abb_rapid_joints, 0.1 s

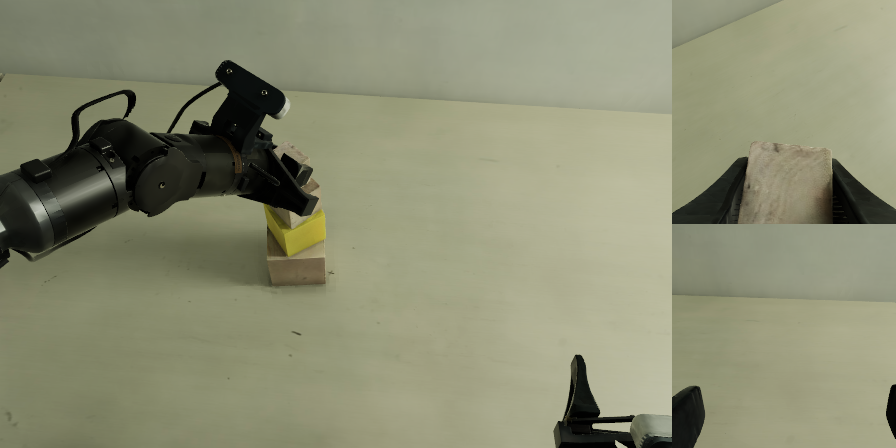R joints 3 1 -1 -10 18 5, 179 -312 200, 98 -3 -22, -2 -100 8, 100. L joints -35 91 -66 -4 23 5, 374 53 231, 62 -40 -68, -55 -84 0, 40. Camera -11 -45 702, 55 6 -83, 11 -99 0
T_ROB_R: MoveAbsJ [3.3,0.8,-1.4,-10.5,18.3,4.7], vmax, fine, tool0;
T_ROB_R: g_MoveTo 99.8;
T_ROB_L: MoveAbsJ [-34.8,91.0,-66.3,-4.3,22.6,4.6], vmax, fine, tool0;
T_ROB_L: g_MoveTo 40.0;

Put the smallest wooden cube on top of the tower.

T_ROB_L: MoveAbsJ [-35.1,92.9,-66.6,-3.9,20.9,4.0], vmax, fine, tool0;
T_ROB_L: g_MoveTo 0.0;
